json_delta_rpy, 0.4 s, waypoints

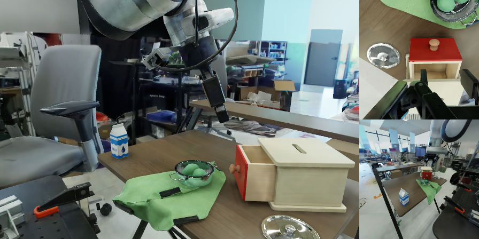R 621 29 187, 29 -23 -93, 63 78 0, 50. Camera 254 -325 309, 56 78 -26, 81 -58 0

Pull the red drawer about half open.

{"arm": {"position": {"x": 2.7, "y": 0.3, "z": -0.2}, "rotation": {"roll": -0.1, "pitch": -0.1, "yaw": -0.1}}}
